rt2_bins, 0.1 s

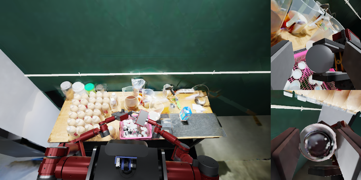R 486 10 242, 36 93 6, -89 36 -27, 36. L 487 47 266, 59 -72 -36, -46 -67 59, 52. Camera -64 -32 1269, 64 2 -77, 5 -100 1

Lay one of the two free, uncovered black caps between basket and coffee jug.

0 128 128 128 128 128 128 151 129 124 124 128 128 128 86
